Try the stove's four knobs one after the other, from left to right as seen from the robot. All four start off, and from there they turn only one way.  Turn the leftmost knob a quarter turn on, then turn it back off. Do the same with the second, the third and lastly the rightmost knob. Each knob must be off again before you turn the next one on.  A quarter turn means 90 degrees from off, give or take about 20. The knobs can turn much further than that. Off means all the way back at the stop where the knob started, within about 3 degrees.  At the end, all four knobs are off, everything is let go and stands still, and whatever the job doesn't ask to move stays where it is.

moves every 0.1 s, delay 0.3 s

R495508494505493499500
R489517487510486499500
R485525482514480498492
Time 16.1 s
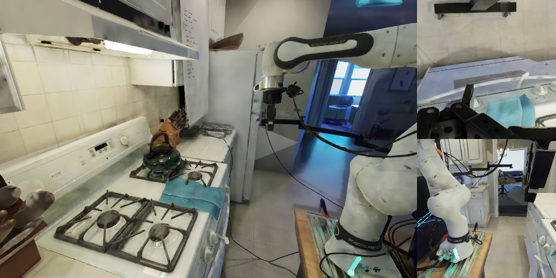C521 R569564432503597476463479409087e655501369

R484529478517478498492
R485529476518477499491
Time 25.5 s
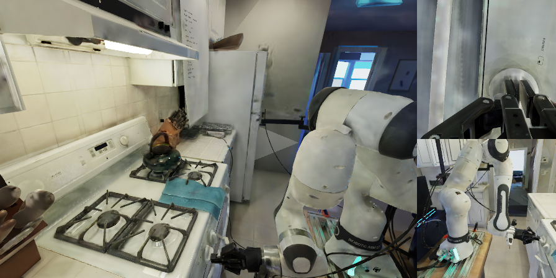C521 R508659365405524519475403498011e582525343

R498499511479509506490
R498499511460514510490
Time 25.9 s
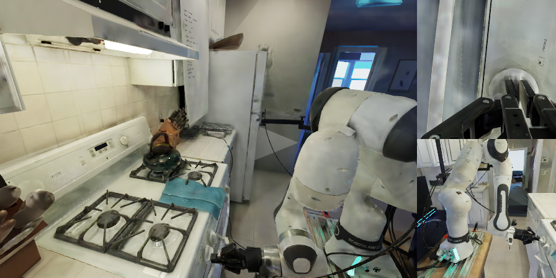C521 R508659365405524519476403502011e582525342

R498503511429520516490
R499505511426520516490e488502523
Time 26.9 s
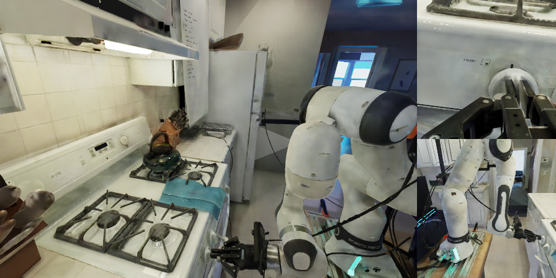C521 R508657367405520522521493598011e579523352

R531505502493502499527
R533501510496503500518
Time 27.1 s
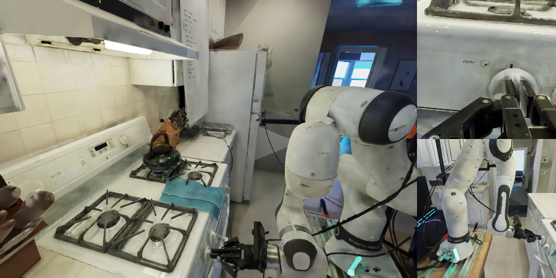C521 R508657367405520522521495598012e579523352

R527497523496504502509
R520496531496504502500
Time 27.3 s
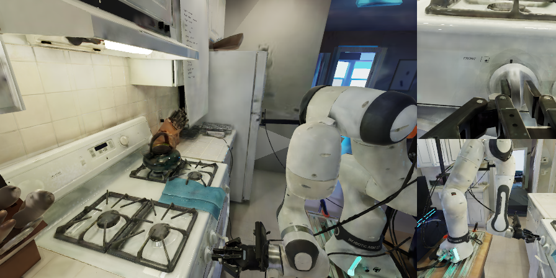C521 R512658366405522521521498598029e580523351

R515496533496504502500
R508497524497503502500e500500500
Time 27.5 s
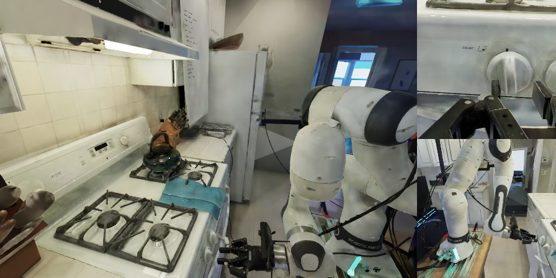C521 R517658369405523522522499598039e580523351

R504498521497503502500e499501499
R502499518497502502500
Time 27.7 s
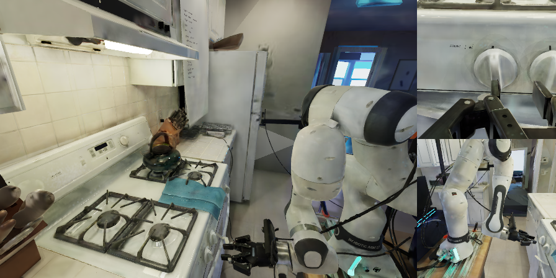C521 R519658372405522523524500597039e580523351

R501500515497501502500
R501501514
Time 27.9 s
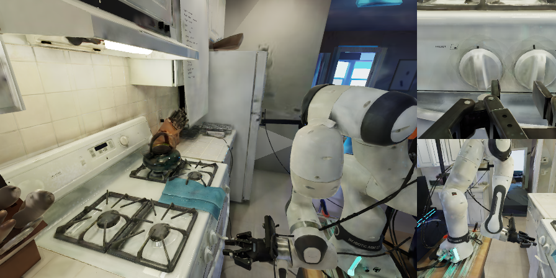C521 R520658376406522525525501597039e580523351

R501501514
R501502512e498505491
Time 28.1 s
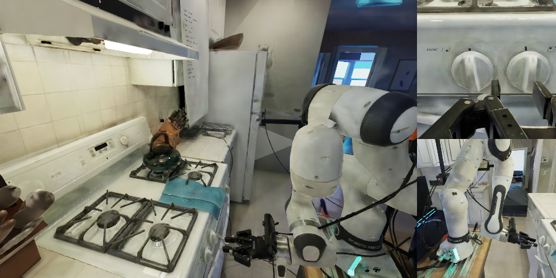C521 R520657378406522525526502596039e580523351

R501502512e498506489
R500504510498501501500
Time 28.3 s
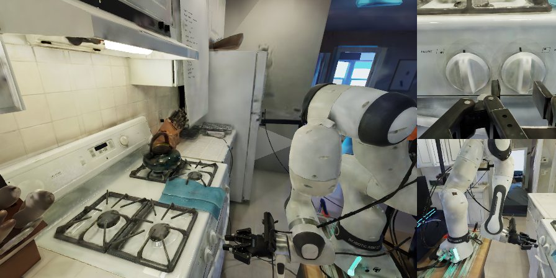C521 R520657380406522525526503596039e580523352

R500506508
R500508508
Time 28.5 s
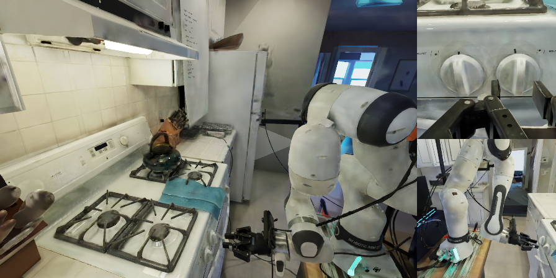C521 R520656382406521526527503596039e580523351

R500508507
R500508506
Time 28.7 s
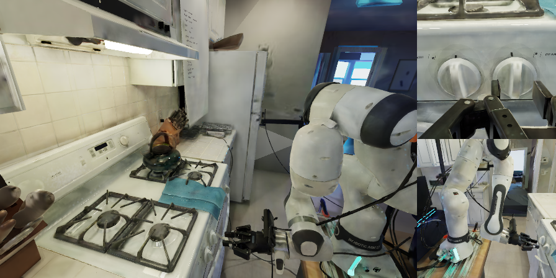C521 R520656382405521525526504596039e581523350

R500508504
R500508504
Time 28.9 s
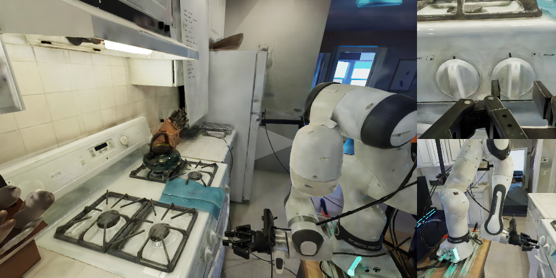C521 R520656383406521526527504596039e581523350

R500508504
R500508503
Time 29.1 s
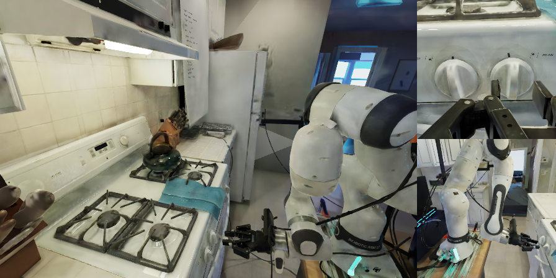C521 R520656383406521526527504596039e580523350

R499506502
R497503500
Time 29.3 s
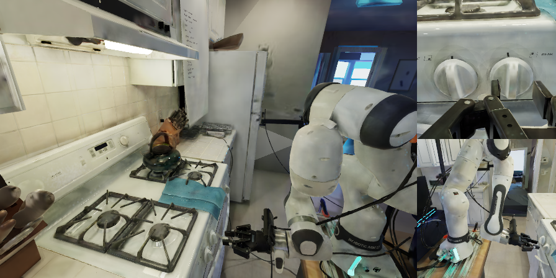C521 R521656383406521526527504596039e580523350

R497501500
R498500499
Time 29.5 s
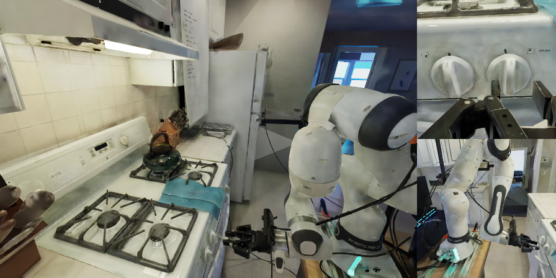C521 R521658384406522526527505596039e579524349

hold
hold
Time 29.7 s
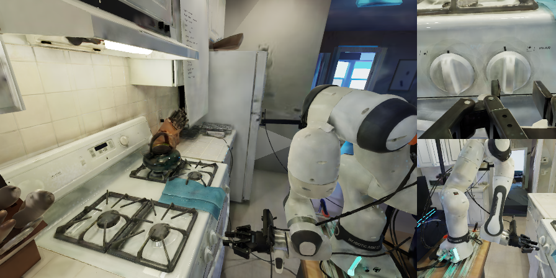C521 R521658384406522526527505596039e579525349

hold
R488501504
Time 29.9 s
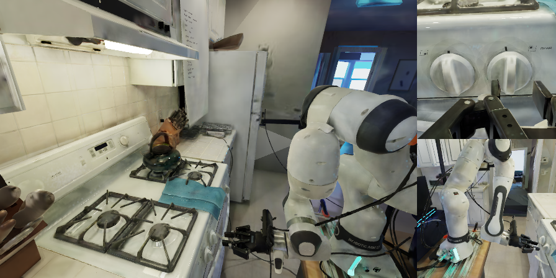C521 R520658384406521526527505596039e579525349

R476504507
R473506508
R475508509e494508495
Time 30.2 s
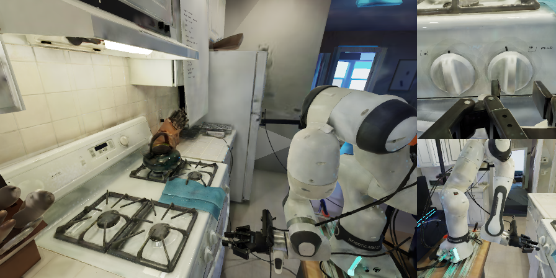C521 R520658384406521526527505596039e579525349

R484509508e496508491
R491508505
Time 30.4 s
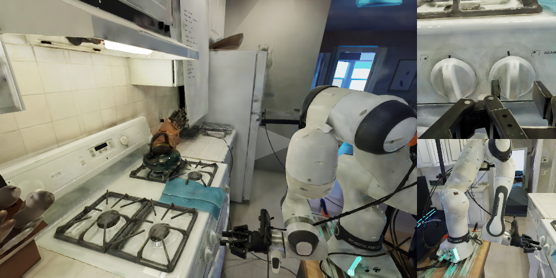C521 R516658384405520525526505596039e578525349

R497506500
R501505499
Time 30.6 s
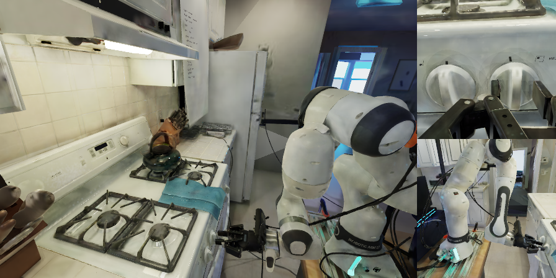C521 R512658386405520526527505596039e577527348

R503504500503499497461e504502486
R503503501507499496461e505503483
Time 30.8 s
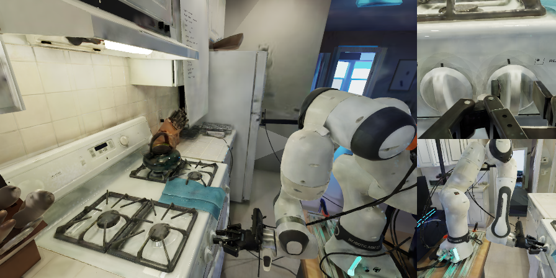C521 R512659386405520525527505596039e577527348

R503503500528494490464
R503503500549490485474
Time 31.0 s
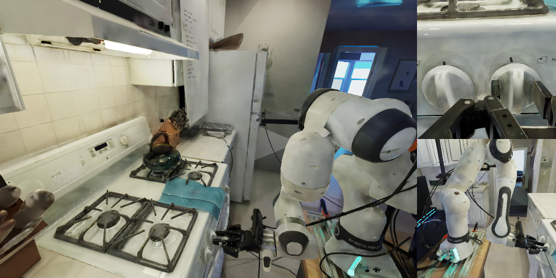C521 R512659386405520525526504596036e577528346

R503502501564487482483
R502502500571486480488
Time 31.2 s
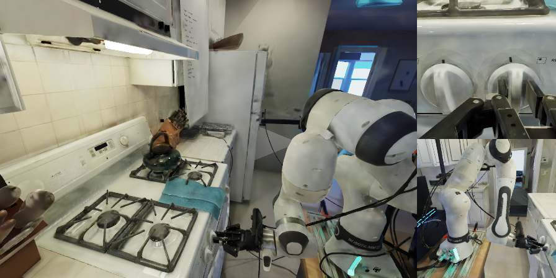C521 R512659386405520524523496597016e578528343

R502502500574485480488e517516454
R502501501575485480488e520519452
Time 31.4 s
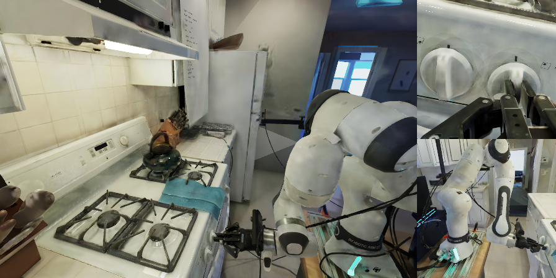C521 R512659386405521523515466593012e579529339

R502501501569487482490
R502501501562488484490
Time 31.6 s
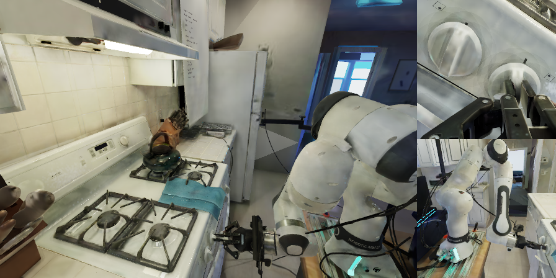C521 R512659386405522523503433575012e582531333

R502500501544492489490
R502500501528495493490
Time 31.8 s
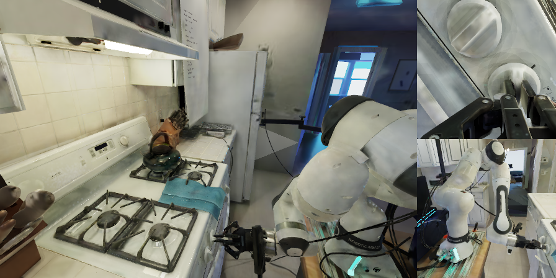C521 R512659386405523524490412546012e584534327

R502499501514499497490
R502499501506501499490
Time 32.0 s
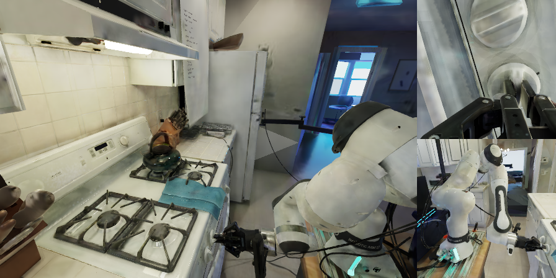C521 R512660386405522524482404521012e587536322

R502499501501502500490
R502499501498503500490
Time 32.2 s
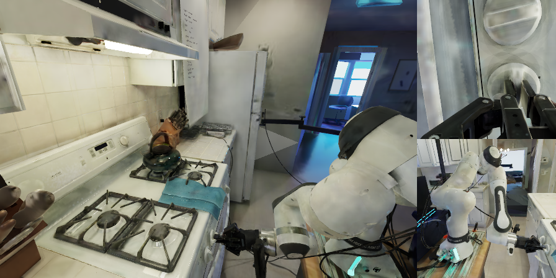C521 R512660386405522523480403512012e587538320

R502499501479507505490
R502499501461511510490e490487521
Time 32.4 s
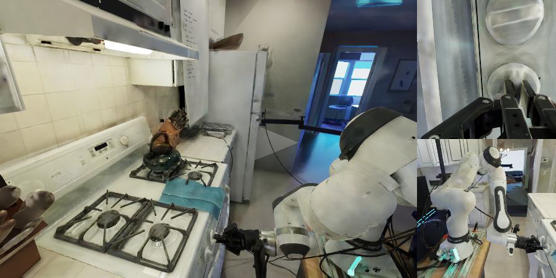C521 R512659386405522523481403515012e588538320

R502499501444515515490e485482533
R502500501434517517490
R502500502429518518490
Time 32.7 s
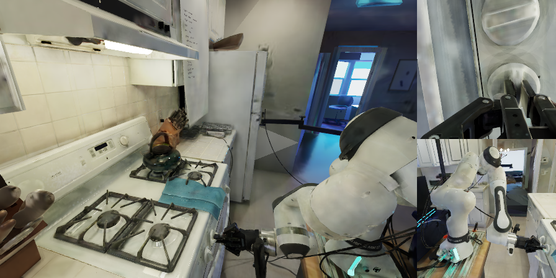C521 R512659386405521523488407535012e587537321

R502501501426518518490
R502501501425518517490
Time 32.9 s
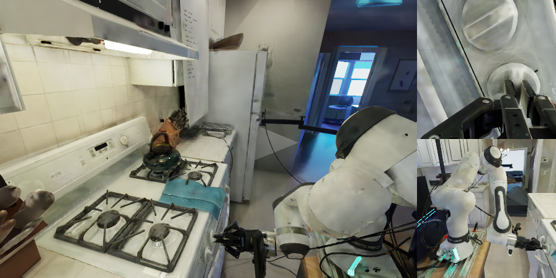C521 R512659386405520523497418557012e585536323

R503502501424518517490
R503502500443513512490e493484534
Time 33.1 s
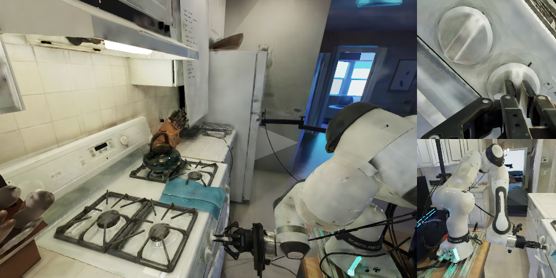C521 R512659386405519524510445583012e582534329

R502502500462509507490e497490521
R506502499480505503490
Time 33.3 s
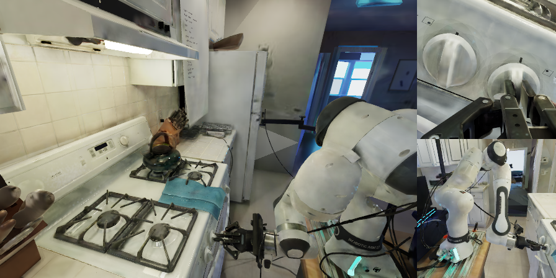C521 R512659386405519524523489597012e580531336

R509501498490503501490
R523498498494502499527
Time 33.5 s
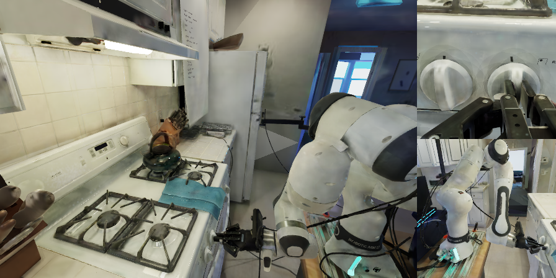C521 R512659386405520524526505596012e579530338

R538495498496502499527
R546494510498501498527e511492495
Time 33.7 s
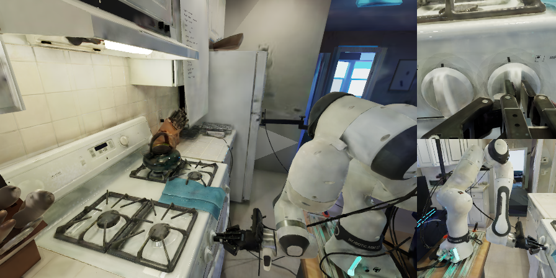C521 R512659386405520524526510596012e579530338

R546490522502501498518e508495494
R540487533504500499509
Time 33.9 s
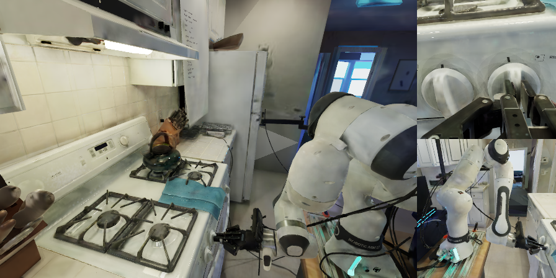C521 R516660386405521524527511596025e580530338

R529488529503500500500
R523492533504499499500
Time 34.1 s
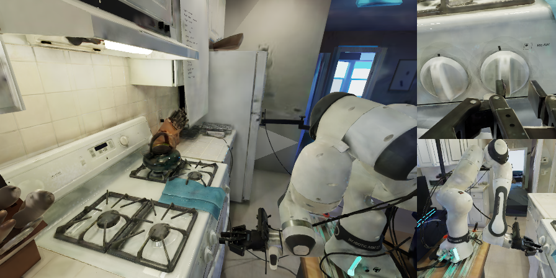C521 R521660388406522524527510596039e580530337

R520495536504498499500e494521482
R519497542505498498500e491532475
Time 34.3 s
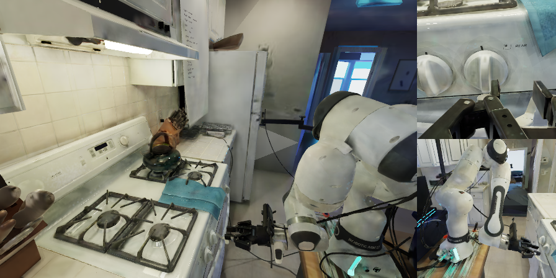C521 R526658394406522525527508596039e580530336

R516499534504498499500
R515501533505497498500
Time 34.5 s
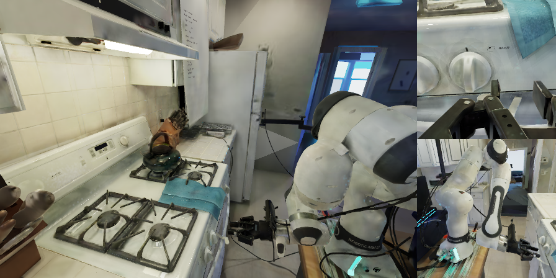C521 R528657399406522525527506596039e580532335

R515502536505496498500e488549472
R516501543506497498500e485557474
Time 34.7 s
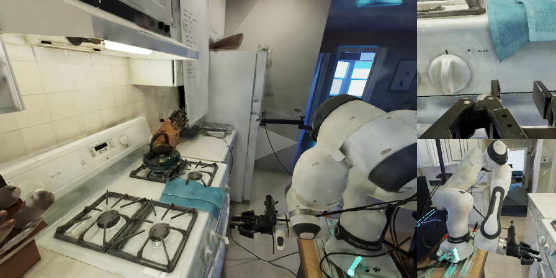C521 R530656406406522526527504596039e578535333

R514501536505497498500
R513503536505496497500
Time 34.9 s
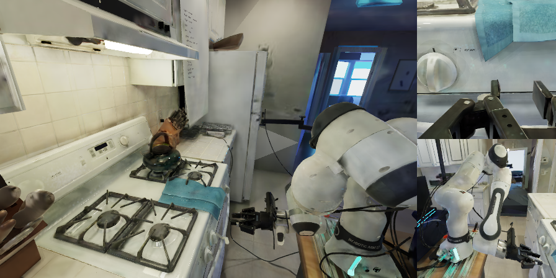C521 R532656410406522525526502596039e576541330

R513503539505496497500e488566482
R513503544506497497500e487572487
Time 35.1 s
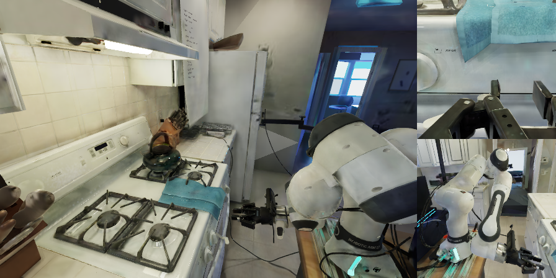C521 R535655418406522525525498597039e574549326

R511504538505498497500
R510505535505497497500
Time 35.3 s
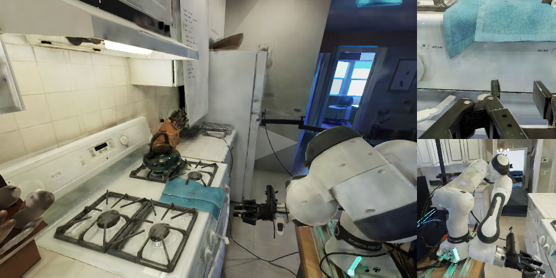C521 R536655422406522525524497597039e573554325

R508504531504498498500e497564492
R508503529503499499500e500561493
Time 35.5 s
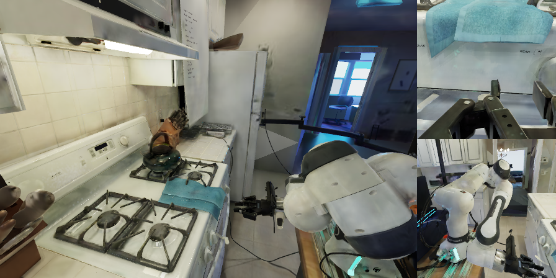C521 R538655428406523524524494597039e571563324

R508503526503499499500
R507502520503499500500
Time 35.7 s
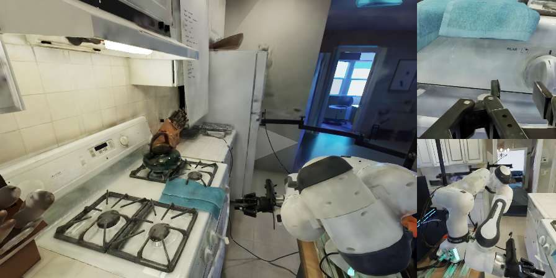C521 R539655432406524523522492597039e570570323

R506501517503499500500e504542497
R506500515e504535498
